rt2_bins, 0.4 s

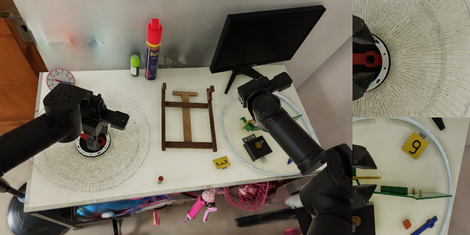R 549 -519 82, 8 -44 -89, -97 -24 3, 29. L 526 94 36, 0 0 -100, -90 43 0, 52. Camera 158 -11 893, 44 -20 -87, -15 -98 14

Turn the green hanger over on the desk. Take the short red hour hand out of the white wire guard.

0 129 124 121 127 128 128 197 128 128 119 128 128 128 142
